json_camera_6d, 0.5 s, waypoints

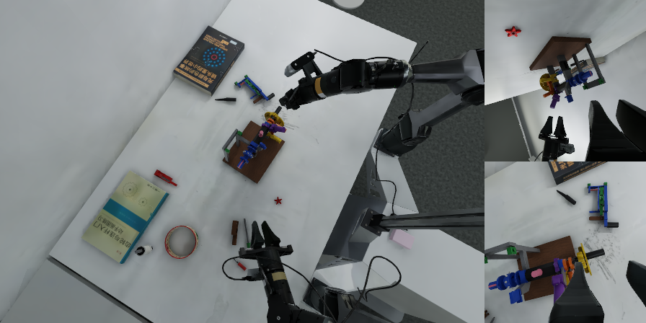R 138 -191 726, -44 -4 89, 74 -58 34, 50. L 48 180 674, -20 -71 68, -93 -7 -35, 22. Camera 876, 0 -26 -97
{"right": {"position": [0.138, -0.191, 0.726], "rotation": [-0.501, -0.817, -0.288, 0.743, -0.576, 0.341], "gripper": 0.050}, "left": {"position": [0.048, 0.180, 0.674], "rotation": [-0.293, 0.701, 0.650, -0.935, -0.068, -0.348], "gripper": 0.022}}

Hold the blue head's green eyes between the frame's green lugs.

{"right": {"position": [0.059, -0.281, 0.913], "rotation": [-0.501, -0.774, -0.387, 0.794, -0.589, 0.149], "gripper": 0.051}, "left": {"position": [0.048, 0.180, 0.674], "rotation": [-0.294, 0.701, 0.649, -0.935, -0.069, -0.349], "gripper": 0.022}}
